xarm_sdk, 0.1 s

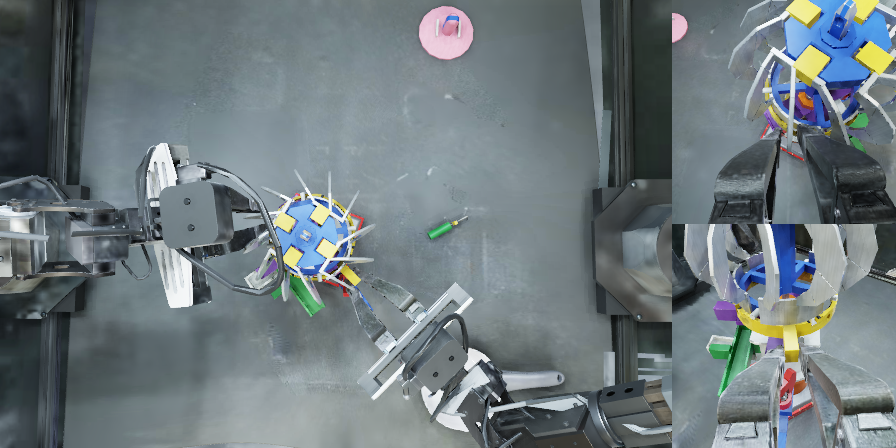R -39 -18 174, 68 69 -27, 71 -71 -2, 10. L 29 91 215, 13 -72 -68, -98 -17 0, 9. Camera -4 6 721, 6 0 -100, 0 -100 0
right.set_servo_cartesian([-38.6, -17.9, 173.5, -175.6, -74.4, 40.8])
right.set_gripper_position(137)
left.set_servo_cartesian([29.3, 90.8, 215.2, 180.0, -47.0, -80.0])
left.set_gripper_position(130)

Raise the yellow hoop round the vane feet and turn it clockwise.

right.set_servo_cartesian([-38.6, -17.2, 175.6, -175.4, -75.1, 40.7])
right.set_gripper_position(0)
left.set_servo_cartesian([28.2, 90.9, 215.7, 179.9, -47.1, -80.1])
left.set_gripper_position(116)
